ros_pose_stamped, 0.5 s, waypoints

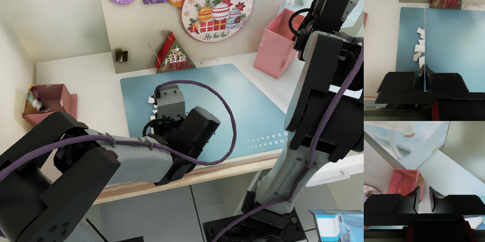R 408 -438 141, 70 -54 -46, -66 -73 -15, 27. L 262 -32 32, 84 2 -54, 3 -100 1, 1. Camera -120 28 706, 52 -13 -85, -21 -98 2
right_pose: {position: {x: 0.4084, y: -0.4379, z: 0.1406}, orientation: {x: 0.784, y: -0.342, z: 0.503, w: 0.125}}
right_gripper: {position: 0.0266}
left_pose: {position: {x: 0.2622, y: -0.0320, z: 0.0324}, orientation: {x: -0.878, y: -0.016, z: -0.478, w: 0.003}}
left_gripper: {position: 0.0015}

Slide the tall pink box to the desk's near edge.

right_pose: {position: {x: 0.4040, y: -0.4424, z: 0.1511}, orientation: {x: 0.786, y: -0.310, z: 0.519, w: 0.131}}
right_gripper: {position: 0.0264}
left_pose: {position: {x: 0.2611, y: -0.0328, z: 0.0305}, orientation: {x: -0.882, y: -0.009, z: -0.472, w: 0.007}}
left_gripper: {position: 0.0000}
